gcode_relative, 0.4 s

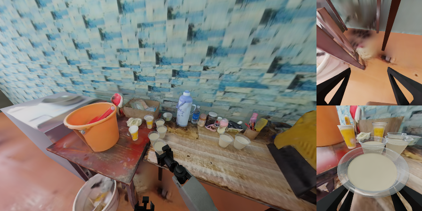R 563 45 46, 83 51 -23, 52 -85 0, 70. L 376 162 -301, 79 10 -61, 1 -99 -14, 90. Base. Camera 148 60 657, 88 0 -48, 0 -100 0

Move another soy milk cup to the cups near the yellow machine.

T1 G91 G1 X0.1 Y-0.8 Z6.9 A0.1 B-0.2 C0.1 S65.3
